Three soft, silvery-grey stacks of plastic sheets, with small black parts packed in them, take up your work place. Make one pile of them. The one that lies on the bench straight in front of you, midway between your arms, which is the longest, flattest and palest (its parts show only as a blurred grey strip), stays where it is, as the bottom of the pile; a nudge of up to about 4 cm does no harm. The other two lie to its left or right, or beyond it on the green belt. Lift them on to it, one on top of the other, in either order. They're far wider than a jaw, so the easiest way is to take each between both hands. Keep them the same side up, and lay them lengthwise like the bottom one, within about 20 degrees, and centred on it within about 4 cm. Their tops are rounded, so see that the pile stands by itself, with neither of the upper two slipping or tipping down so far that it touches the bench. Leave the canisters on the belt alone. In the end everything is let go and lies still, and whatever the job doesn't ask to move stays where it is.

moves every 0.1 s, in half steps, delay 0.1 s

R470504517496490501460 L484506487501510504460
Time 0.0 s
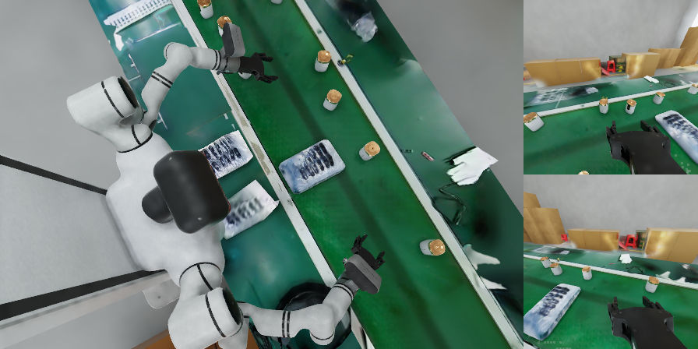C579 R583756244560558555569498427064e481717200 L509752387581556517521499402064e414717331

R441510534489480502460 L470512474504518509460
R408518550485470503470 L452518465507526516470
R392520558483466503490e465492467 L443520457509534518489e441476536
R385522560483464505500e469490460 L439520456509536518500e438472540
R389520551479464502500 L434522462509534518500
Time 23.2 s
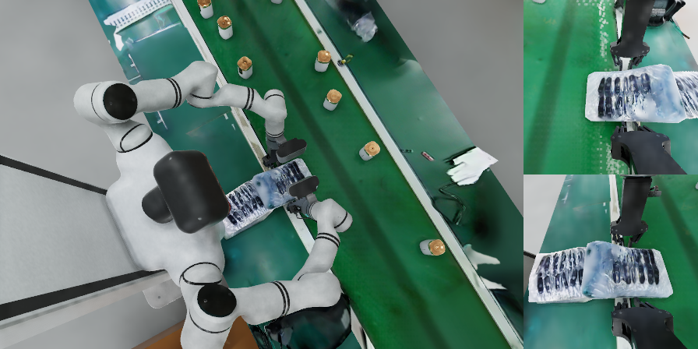C579 R528795281476594522589512544022e526694220 L511795315503595468411487456022e460698345

R492418531508500503500 L518418477493500495500e497472540
R493414529508500503500 L517412475491500496500
R489410526508500503500 L513410474491500496500
R487408526507502505500 L511408472491500496500
R487420524507500505500 L509420471491502496500
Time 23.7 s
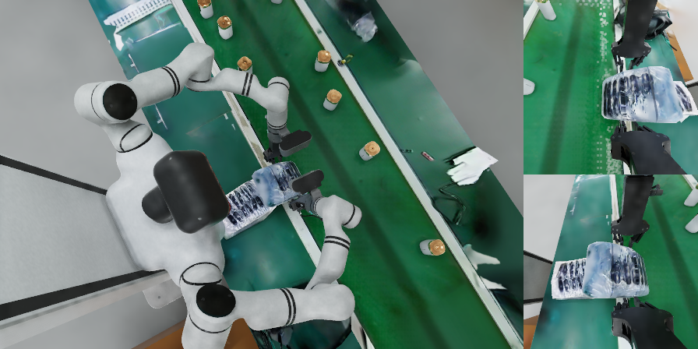C579 R528777281475594522589513544022e532686216 L511777315502595468412487455022e459692353

R487432526508500503500e509482494 L509430471491502496500
R487458526508502503500e503496496 L509456471492500497500
R489480525508500503500 L511476472492500497500
R487488524508500503500 L512484470491502496500
R487488524508502503500 L512486470491502496500
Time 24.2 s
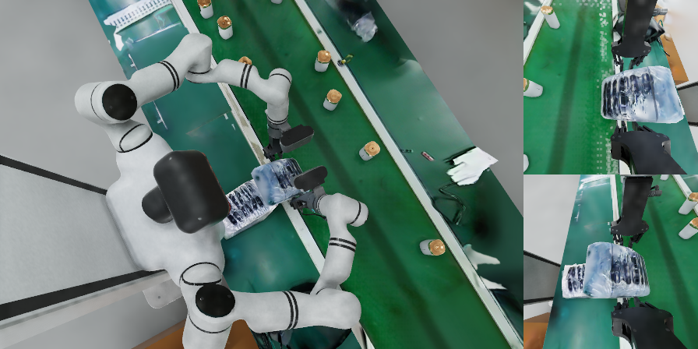C579 R528768282475594521589514544022e534682214 L511768315502595468412486455022e459689357

R487488524508502503500 L510486469491500496500
R487490524508500503500 L512486470491500496500
R487490524508500503500 L512486470491500496500
R487490524508500503500 L512488470492500497500
R487490526508502503500 L511488472492500497500
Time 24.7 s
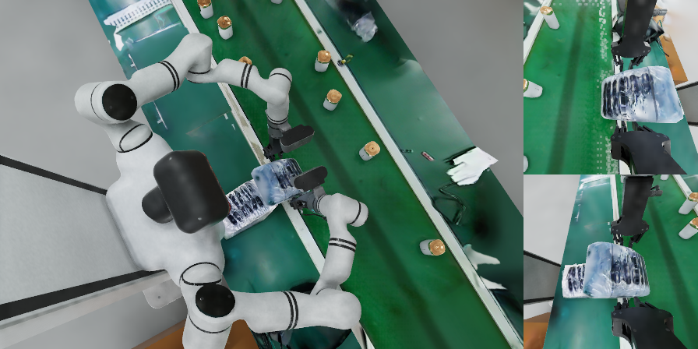C579 R528767281475594521589514544022e534682214 L511768315502595467412486455022e459689357

R487490526508502503500 L511488472491502496500
R487490526508500503500 L511488472491502496500
R487490526508500503500 L510488469492500497500
R487490524508500503500 L510488469492500497500
R487488524508500503500 L510488469493502495500
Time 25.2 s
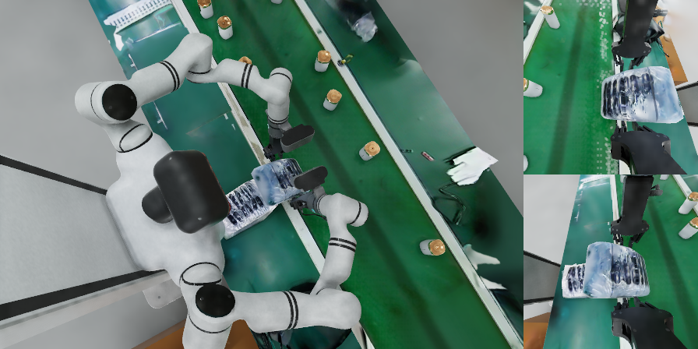C579 R528768281475594521589514544022e534682214 L511768315502594467412486455022e460688357

R487488526508500503500 L509488471493502495500
R487488526508502503500 L509488471491502496500
R487488526509502504500 L511488472491500496500
R487490526509500504500 L511488472492500497500
R489490526508500503500 L511488472492500497500
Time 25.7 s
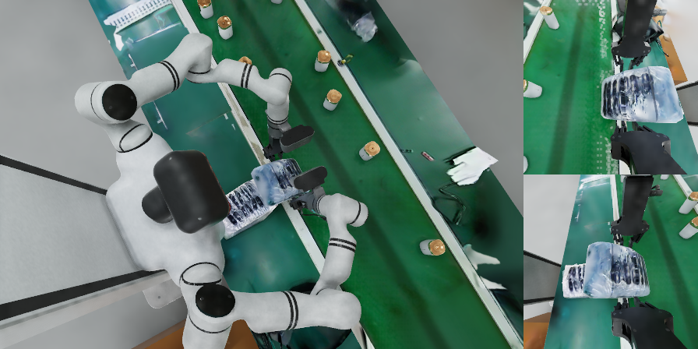C579 R528767281475594521589514544022e534682214 L511768315502594467412486455022e460688357

R489490526508502503500 L511488472492502497500
R487488526508502503500 L511488472492500497500
R485490526508500503500 L509488471491500496500
R487490526508500503500 L509488471491502494500
R487490526508500503500 L509488471491502494500
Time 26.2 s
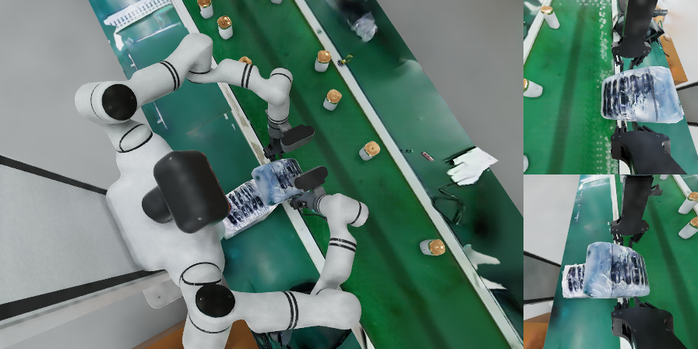C579 R528767281475594521589514544022e534682214 L511768315501594467412486455022e460688356

R487490526508500503500 L511488472492500497500
R485490526508500503500 L513488474492500497500
R485490526508500503500 L513488474492500497500
R485490526508500503500 L511490472492500497500
R485490526508500503500 L509490471492500497500
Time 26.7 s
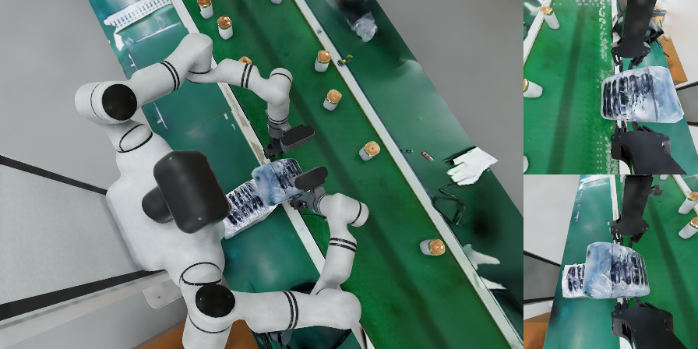C579 R528767281475594521589514544022e534682214 L511768315502594467412486455022e459688357

R485490526508500503500 L509490471492502497500
R474490520508500503500 L498490465491502494500
R463492514508500503500 L487490459491500494500
R453492510509500504500 L476492455491498496500
R450492507509500504500 L472492452492498497500
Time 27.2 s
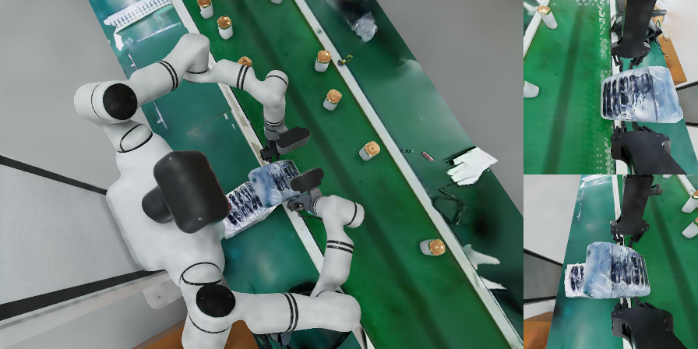C579 R525768279475594521588514545022e533682212 L508769313502594467412486455022e457690358

R444492506509498504500 L466492451492500497500
R444492506509498504500 L464492451493500495500
R444494506509500504500 L462492450491498494500
R444494506509500504500 L464492451491498494500
R444492506509500504500 L464492451491498496500
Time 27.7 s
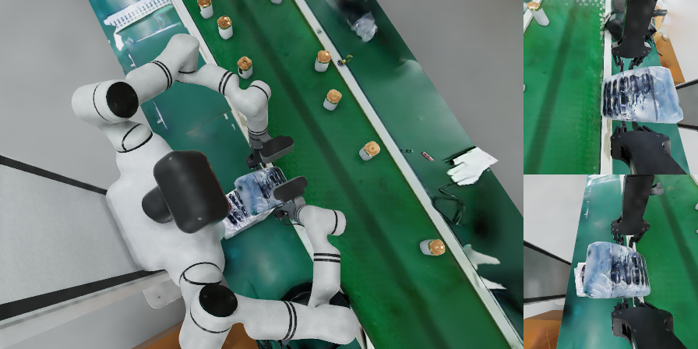C579 R513769274474594520588515546022e532684206 L496769307502595467413486453022e449694360

R444492506509500504500 L466492451492500497500
R444494506509498504500 L466494451493500495500
R444496506512498502500 L466494451493500495500e467526492
R448502507512500502500e478526478 L470498452491500494500
R452506508510500502500e475530479 L472502450491500494500
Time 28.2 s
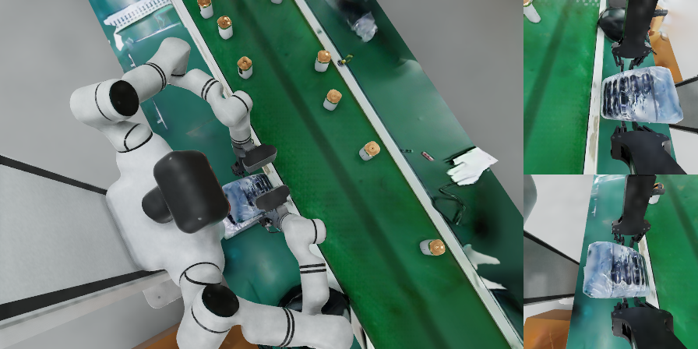C579 R503770268474594520587513548022e529687200 L485771302503595468413487452022e441698360

R454514508508502501500 L476506453493500493500
R456518508510500502500 L482508454493500493500
R459520511510500502500 L485508459493500493500
R461520513510502502500 L489508461493500493500
R465520516510502502500 L493508462493500493500
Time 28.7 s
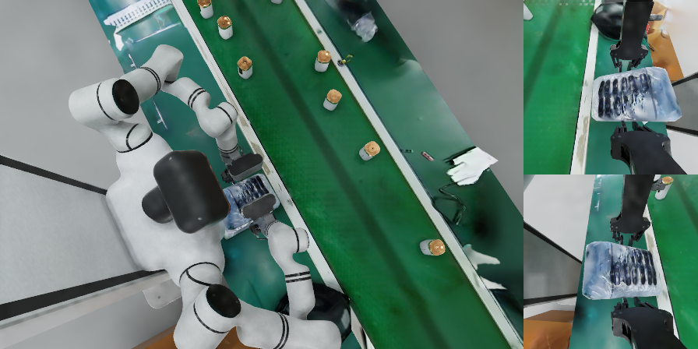C579 R496777264477595521587511548022e523693196 L478776297505595469413489452022e435703358

R469522517510500502500 L494508464493500493500
R470522517509500504500 L496508465491500492500
R472522519509502504500 L498510467491500494500
R478516518509502504500 L501508474493500495500
R483512517509502504500 L500508480492500497500
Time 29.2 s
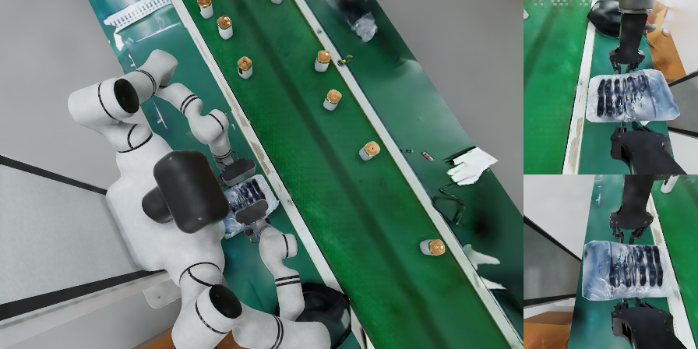C579 R492785262478595522587509548022e519697193 L474781295507595469413491452022e429705356

R493504507508502503500 L497502491492500497500
R498496498508502503500 L491498504494500497500
R504492491506502503500 L487494514
R510496479 L484496521
R509498483 L491498519
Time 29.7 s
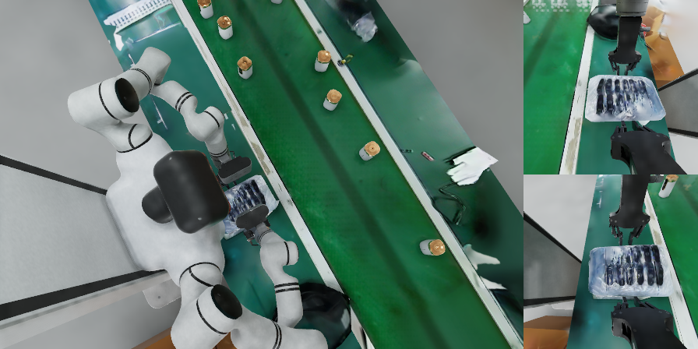C579 R492786261476593527587508548022e517697189 L472781296509594466412492453022e425704358

R503498492 L494500509
hold
hold
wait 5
R508484491500500502540 L496494511500500502540
R515466482497500504540 L494488523497500504540
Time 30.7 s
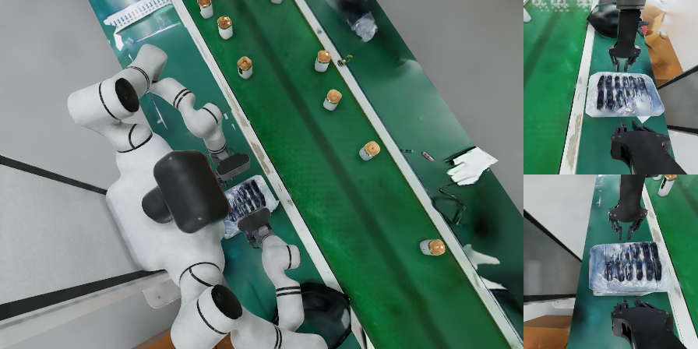C579 R492785259476593527587509548028e518694187 L471781298509594466412491453027e423702360

R537450476495500503530 L500478545499500506530
R549442474495498503511 L506468558499498506511
R569442476497500504500 L517458572499498506500
R577444479497500504500 L524450580
R574452485495502503500 L528454572499500504500
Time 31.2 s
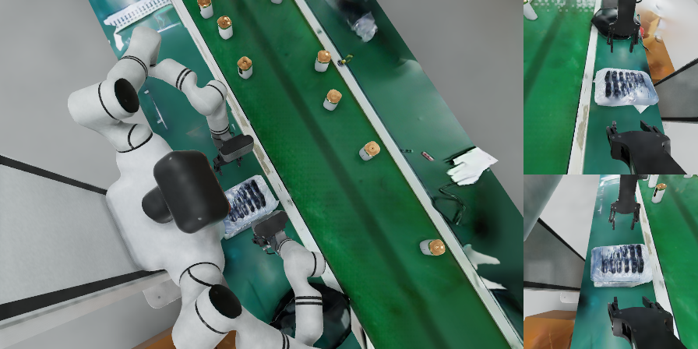C579 R503772255472593525586513549064e524683184 L473772310505593463413486453063e424695367

R559460488 L520462559
R532480494 L510478532
R511494496 L504494511
hold
hold
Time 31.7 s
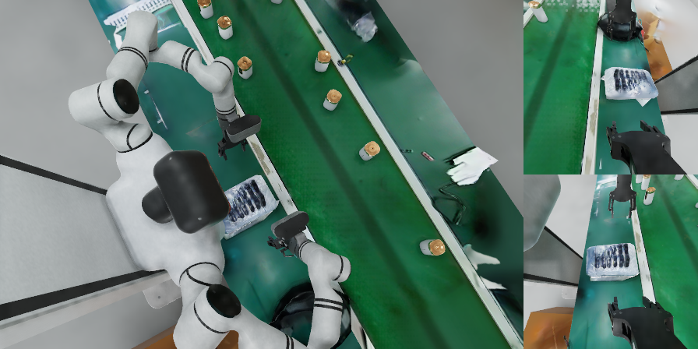C579 R513766253471593524587515548064e527676184 L476766319504593463413485453063e425688371

hold
hold
hold
hold
hold
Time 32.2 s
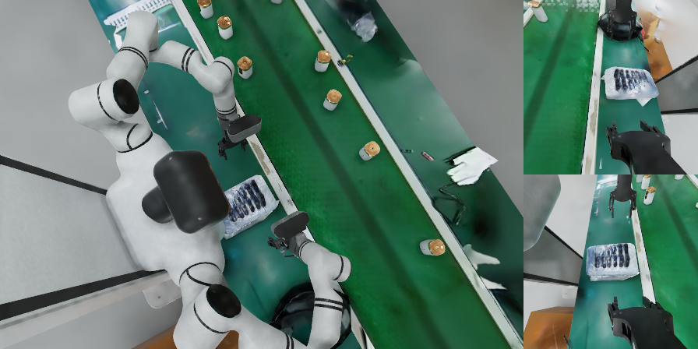C579 R513766253471593524587515548064e527676184 L476766319504593463413484453063e426688371

hold
hold
hold
hold
hold
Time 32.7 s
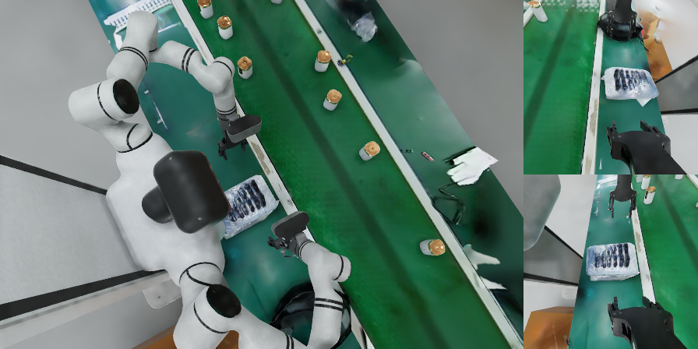C579 R513766253471593524587515548064e527676184 L476766319503593463413484453063e426688371

hold
hold
hold
hold
hold
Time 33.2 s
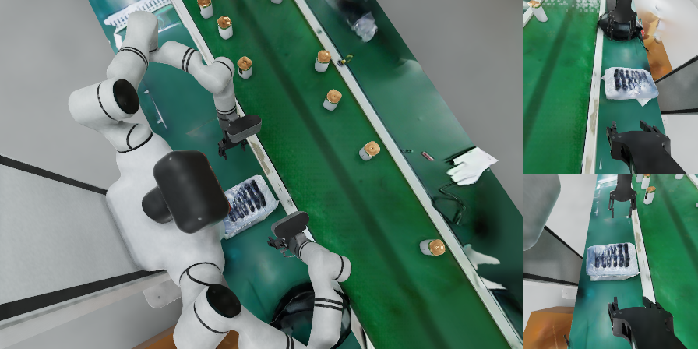C579 R513766253471593524587515548064e527676184 L476766319503593463413484453063e426688371

done
